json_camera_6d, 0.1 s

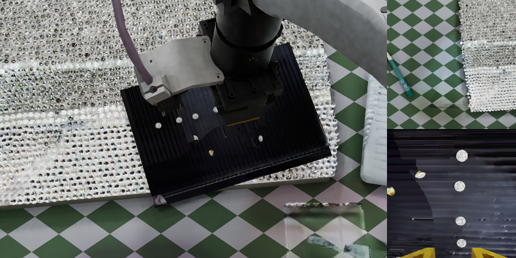R 38 -33 719, -7 45 89, -30 -86 41, 20. L -267 -88 472, 0 -9 100, 100 -2 0, 94. Camera 718, -1 -38 -93
{"right": {"position": [0.038, -0.033, 0.719], "rotation": [-0.951, 0.239, -0.197, -0.301, -0.863, 0.406], "gripper": 0.020}, "left": {"position": [-0.267, -0.088, 0.472], "rotation": [-0.022, -0.996, -0.088, 1.000, -0.022, 0.001], "gripper": 0.094}}

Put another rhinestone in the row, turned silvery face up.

{"right": {"position": [0.045, -0.043, 0.722], "rotation": [-0.959, 0.258, -0.114, -0.282, -0.880, 0.381], "gripper": 0.020}, "left": {"position": [-0.267, -0.088, 0.472], "rotation": [-0.022, -0.996, -0.090, 1.000, -0.022, 0.001], "gripper": 0.094}}
